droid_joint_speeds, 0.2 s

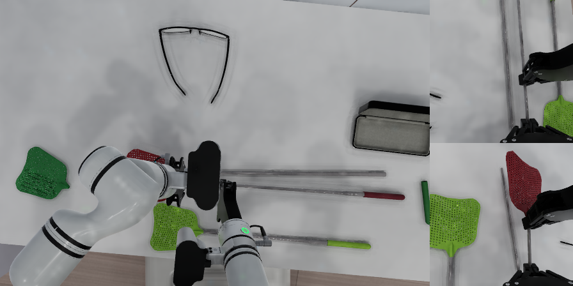R joints 60 108 -155 -93 -154 -73 197, 328 1 68, 42 17 -89, 90 -14 40, 4. L joints -67 -105 121 46 108 82 -126, 337 76 84, -16 -14 -98, -99 6 15, 8. Camera 454 -5 860, -5 2 -100, 1 -100 -2

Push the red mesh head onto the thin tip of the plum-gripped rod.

[-0.01, -0.01, -0.01, 0.00, 0.00, 0.01, 0.00, 1.00, -0.07, -0.06, -0.01, -0.08, 0.01, -0.02, -0.01, 1.00]
